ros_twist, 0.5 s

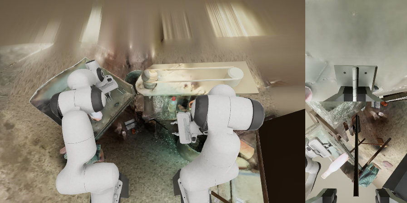R 296 -156 121, 14 94 -31, -72 -12 -69, 45. L 592 294 61, -41 -24 -88, 51 -86 0, 5. Camera -95 -15 1143, 50 -2 -86, -4 -100 0

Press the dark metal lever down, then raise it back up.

right_twist: {linear: {x: 0.000, y: 0.000, z: 0.000}, angular: {x: 0.00, y: 0.00, z: 0.00}}
right_gripper: {position: 0.045}
left_twist: {linear: {x: -0.054, y: -0.064, z: 0.095}, angular: {x: 0.03, y: -0.15, z: -0.70}}
left_gripper: {position: 0.000}
